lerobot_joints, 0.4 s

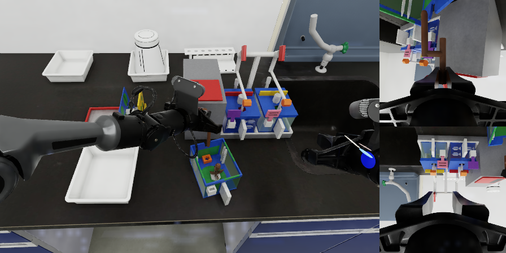R joints 4 42 -32 1 28 0, 253 -289 276, 84 4 -55, -5 100 -1, 30. L joints -40 115 -71 4 -11 -9, 422 -63 175, 66 -60 -45, 62 78 -12, 12. Camera 2 -3 604, 66 -3 -75, -2 -100 3
{"right_j1.pos": 3.8, "right_j2.pos": 41.5, "right_j3.pos": -32.0, "right_j4.pos": 0.7, "right_j5.pos": 28.0, "right_j6.pos": -0.3, "right_grip.pos": 35, "left_j1.pos": -40.3, "left_j2.pos": 114.8, "left_j3.pos": -71.0, "left_j4.pos": 4.3, "left_j5.pos": -11.3, "left_j6.pos": -9.2, "left_grip.pos": 15}

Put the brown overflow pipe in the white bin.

{"right_j1.pos": 3.8, "right_j2.pos": 41.5, "right_j3.pos": -32.0, "right_j4.pos": 0.7, "right_j5.pos": 28.0, "right_j6.pos": -0.3, "right_grip.pos": 35, "left_j1.pos": -40.5, "left_j2.pos": 113.3, "left_j3.pos": -73.0, "left_j4.pos": 5.2, "left_j5.pos": -8.4, "left_j6.pos": -10.4, "left_grip.pos": 0}
